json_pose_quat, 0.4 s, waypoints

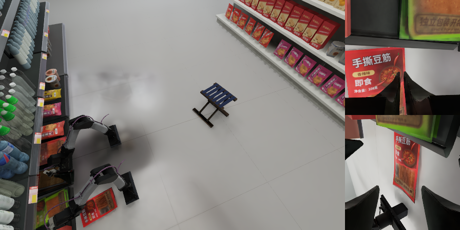R 360 61 82, 26 81 -53, 3 -55 -83, 62. L 365 277 86, 57 -27 -77, 8 -92 38, 5. Camera -166 713 1386, -25 -54 -80, -91 42 0
{"right": {"position": [0.360, 0.061, 0.082], "rotation": [0.472, -0.872, 0.049, -0.121], "gripper": 0.062}, "left": {"position": [0.365, 0.277, 0.086], "rotation": [0.173, 0.937, 0.097, 0.289], "gripper": 0.005}}

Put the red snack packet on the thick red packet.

{"right": {"position": [0.244, 0.132, 0.021], "rotation": [0.441, -0.891, 0.026, -0.100]}, "left": {"position": [0.237, 0.355, 0.004], "rotation": [0.073, 0.982, 0.060, 0.163], "gripper": 0.004}}
